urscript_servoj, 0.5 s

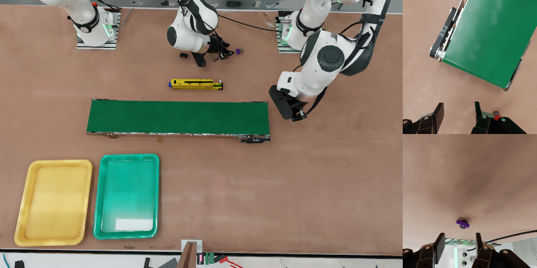R joints 71 34 6 -114 114 152 34, 99 159 55, -31 72 -62, -92 -40 0, 47. L joints -35 2 16 -134 -1 136 47, 478 357 164, 0 0 -100, -91 -42 0, 47. Camera 865 19 1036, -32 1 -95, -1 100 1
servoj([1.2385, 0.5986, 0.0989, -1.9891, 1.9943, 2.6458, 0.5971]) # right
rq_move(121) # right
servoj([-0.6148, 0.0284, 0.2838, -2.3408, -0.0133, 2.3733, 0.8138]) # left
rq_move(120) # left

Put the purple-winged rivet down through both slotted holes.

servoj([1.2537, 0.6807, 0.1110, -1.9003, 2.0093, 2.6670, 0.5902]) # right
servoj([-0.6149, 0.0284, 0.2838, -2.3408, -0.0133, 2.3733, 0.8113]) # left
